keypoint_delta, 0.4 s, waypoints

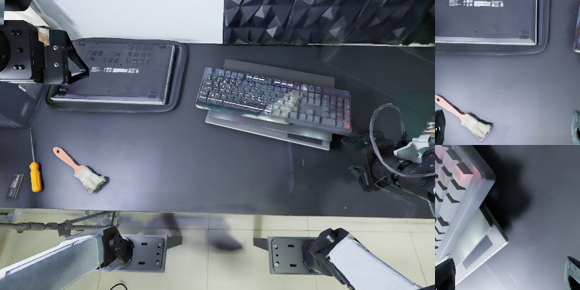R 337 495 181, -18 78 60, 41 61 -68, 83. L -264 254 236, 3 88 48, 100 -2 -3, 98. Camera 571, 0 92 39, 100 0 0

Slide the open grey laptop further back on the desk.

R447510500547432537486468567 L500500500
